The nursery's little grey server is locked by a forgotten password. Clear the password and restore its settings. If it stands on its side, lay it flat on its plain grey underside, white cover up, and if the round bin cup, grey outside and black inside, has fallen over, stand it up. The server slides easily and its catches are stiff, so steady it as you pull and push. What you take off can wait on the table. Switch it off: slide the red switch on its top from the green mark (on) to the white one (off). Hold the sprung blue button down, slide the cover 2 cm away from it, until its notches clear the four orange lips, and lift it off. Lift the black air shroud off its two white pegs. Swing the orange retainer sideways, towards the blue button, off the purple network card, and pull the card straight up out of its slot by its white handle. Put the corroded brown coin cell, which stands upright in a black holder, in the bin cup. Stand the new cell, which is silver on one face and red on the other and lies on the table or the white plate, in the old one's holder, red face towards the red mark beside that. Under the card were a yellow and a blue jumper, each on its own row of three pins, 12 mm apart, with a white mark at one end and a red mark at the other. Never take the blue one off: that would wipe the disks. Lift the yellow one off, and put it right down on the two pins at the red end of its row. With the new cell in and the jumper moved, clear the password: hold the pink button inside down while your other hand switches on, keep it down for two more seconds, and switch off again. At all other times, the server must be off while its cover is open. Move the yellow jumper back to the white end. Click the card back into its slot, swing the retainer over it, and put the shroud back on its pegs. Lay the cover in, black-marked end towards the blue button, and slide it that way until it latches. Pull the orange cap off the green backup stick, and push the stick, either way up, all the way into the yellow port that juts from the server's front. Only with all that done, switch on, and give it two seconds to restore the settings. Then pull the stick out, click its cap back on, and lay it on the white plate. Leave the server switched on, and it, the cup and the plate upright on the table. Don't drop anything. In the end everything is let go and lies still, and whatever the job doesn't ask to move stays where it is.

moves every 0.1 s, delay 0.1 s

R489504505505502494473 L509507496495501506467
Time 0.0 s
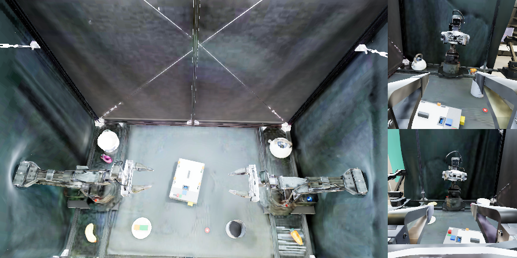C563 R541731306400499500500501400061 L460730309600493501500509600061

R478507510510504488473 L517514492490501513467
R471507514512504485485 L523517488488502517481
R471505514512503484500 L523517485487503518500
R472506515512502484500 L522517485487502518500
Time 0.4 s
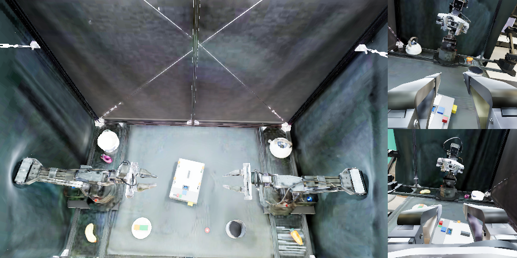C563 R532736310402519506498518402035 L467738305599515496500525597029

R473506515512502484500 L521517485488501518500
R474508516512501483500 L520517485489500519500
R475509516511500483500 L518519485490500519500
R476509516511498483500 L516519486493499519500
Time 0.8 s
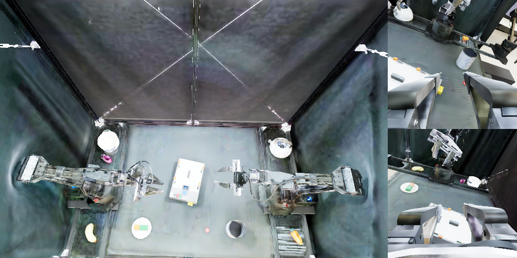C563 R524742315408538510503532405035 L472746301593535491494540591029

R476510515510497483500 L515519486495499518500
R478511514508496484500 L514519488495498518500
R478512513507494484500 L514519489494496518500
R479512512506493484500 L513518492494494518500
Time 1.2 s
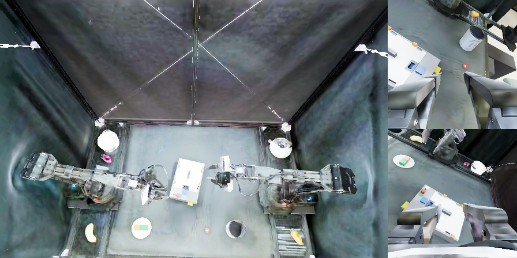C563 R517749320419557511518543411035 L476755296582557490480545587029

R480512511505492484500 L511519494495493518500
R481512509504490484500 L510518496496491517500
R482512509503489485500 L509518497497490517500
R483513508502488486500 L509516499499488516500
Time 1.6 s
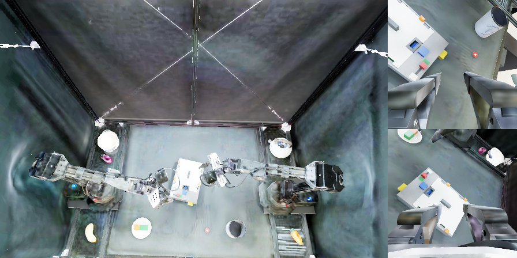C563 R510758325435576505542542420035 L479766295564577495456542579029

R484513507502488486500 L508516502501487515500
R485513506500487487500 L508514503502486514500
R486513506500485488500 L508513504503486513500
R487512506498484489500 L507512506505484512500
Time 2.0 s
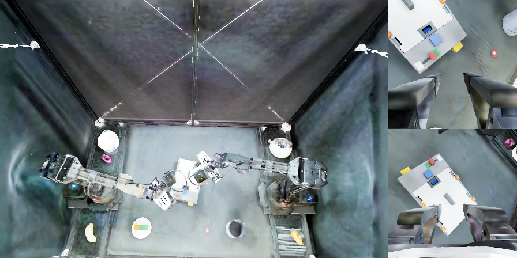C563 R506766327449586497562534429035 L480773295549587505436532570029

R488511504497484490500 L507510507506483510500
R489511503496484491500 L507508508507483508500
R489510503495483492500 L507507508508483507500
R490509502494482493500 L507505510509482506500
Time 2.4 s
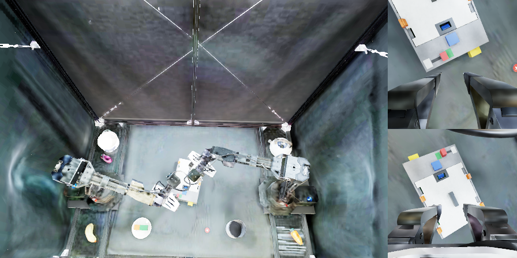C563 R503775329465593485580521444035 L481780297533592521418516555029

R492508502494483494500 L508503509510483505500
R494500501495489497500 L506498507507489502500
R495498500495490499500 L506496506507490500500
R494497500495489500500 L506495506507489499500
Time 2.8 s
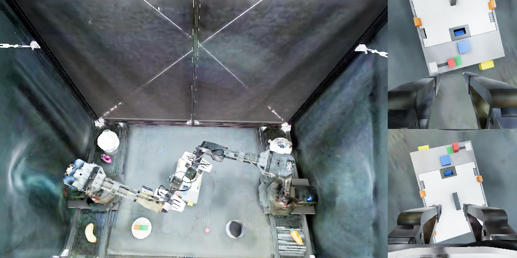C563 R502780329477594474590510458035 L483783300522591535409507541029

R495498501495489499500 L506496506507489499500
R496494501497493500500 L505494504505493499500
R496492500497494501500 L505493505505494498500
R496492500496493502500 L505493504505493498500
